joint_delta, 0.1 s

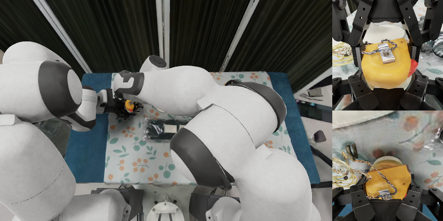R joints 41 35 -1 -110 46 147 31, 468 203 48, -11 40 -91, -96 -27 0, 62. L joints 9 30 7 -135 -82 117 118, 464 207 21, 22 -82 -53, -97 -26 0, 71. Camera 86 17 859, 40 2 -91, 6 -100 0

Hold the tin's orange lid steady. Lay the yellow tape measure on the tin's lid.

R498502501499499502502460 L500500500500500500500460
